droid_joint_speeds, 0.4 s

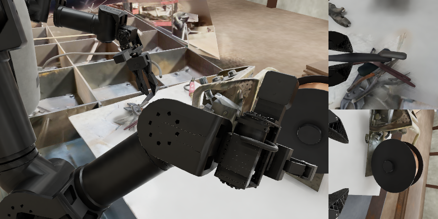R joints -9 -18 -34 -115 28 52 81, 491 -452 249, 77 30 -57, 38 -92 3, 92. L joints -51 53 -65 -89 -24 -14 -57, 503 192 94, 21 -32 -93, -64 67 -37, 22. Camera 66 -740 641, 40 75 -52, 88 -47 0

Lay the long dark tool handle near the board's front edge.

[0.00, 0.00, 0.00, 0.00, 0.00, 0.00, 0.00, 0.00, -0.01, -0.14, -0.06, -0.14, -0.08, 0.05, -0.08, 1.00]
